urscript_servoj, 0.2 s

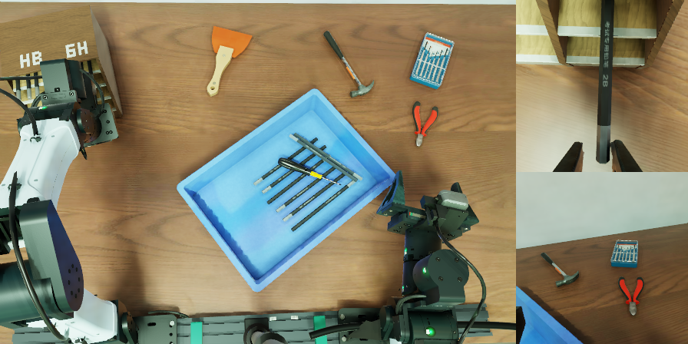R joints -2 0 0 -6 10 7, 236 -293 177, 97 -20 -12, -21 -97 -10, 99. L joints 6 99 65 -32 -2 -6, 393 310 89, 38 10 -92, 25 -97 -1, 18. Camera 30 30 885, 32 -4 -95, -3 -100 3
servoj([-0.0305, 0.0010, 0.0079, -0.1021, 0.1697, 0.1161]) # right
rq_move(0) # right
servoj([0.1084, 1.7329, 1.1346, -0.5560, -0.0301, -0.1045]) # left
rq_move(209) # left

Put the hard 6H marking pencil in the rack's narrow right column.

servoj([0.1084, 1.7318, 1.1336, -0.5551, -0.0301, -0.1045]) # left
rq_move(255) # left
